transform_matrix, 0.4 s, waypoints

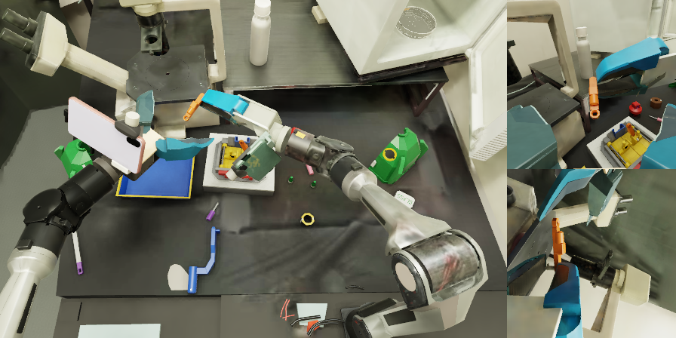R 460 23 268, 57 82 -6, -25 24 94, 15. L 423 75 275, 72 -68 -13, -69 -71 -10, 33. Camera -2 10 846, 45 -10 -89, -12 -99 5
right matrix: -0.782 -0.248 0.571 0.460 0.520 0.245 0.818 0.023 -0.343 0.937 -0.062 0.268; gripper: 0.015
left matrix: 0.026 -0.694 0.720 0.423 -0.162 -0.714 -0.682 0.075 0.986 -0.099 -0.131 0.275; gripper: 0.033

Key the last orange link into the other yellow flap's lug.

right gripper: 0.009
left matrix: 0.041 -0.692 0.721 0.436 -0.164 -0.716 -0.678 0.059 0.986 -0.091 -0.143 0.264
